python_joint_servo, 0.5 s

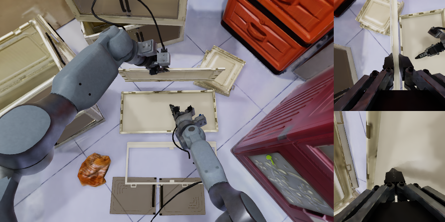R joints -27 87 -25 23 124 -7 0, 639 -21 14, 64 38 -67, -58 -33 -75, 0. L joints -11 -85 77 -19 -45 0 52, 719 0 256, 21 -50 -84, -98 -10 -19, 10. Camera 323 -36 1016, 27 3 -96, 9 -100 0
right.servo_j([-0.478, 1.520, -0.443, 0.396, 2.156, -0.119, 0.001])
right.gripper.move(0.000)
left.servo_j([-0.199, -1.482, 1.339, -0.333, -0.788, 0.003, 0.908])
left.gripper.move(0.010)

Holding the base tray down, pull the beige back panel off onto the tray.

right.servo_j([-0.494, 1.515, -0.449, 0.384, 2.155, -0.116, 0.022])
left.servo_j([-0.202, -1.484, 1.338, -0.331, -0.789, 0.002, 0.910])
left.gripper.move(0.000)
